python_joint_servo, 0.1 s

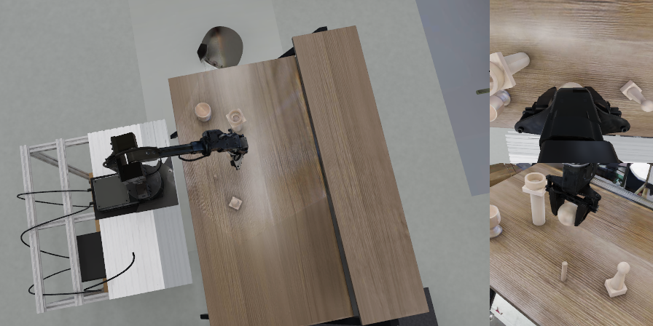R joints 4 -2 26 3 67 -2, 265 17 99, -1 1 -100, 4 -100 -1, 40. Camera 249 -237 1323, 3 18 -98, 98 -22 -1
arm.servo_j([0.063, -0.028, 0.446, 0.049, 1.164, -0.035])
arm.gripper.move(0.040)

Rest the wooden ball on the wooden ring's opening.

arm.servo_j([0.150, -0.044, 0.364, 0.026, 1.244, 0.044])
arm.gripper.move(0.000)
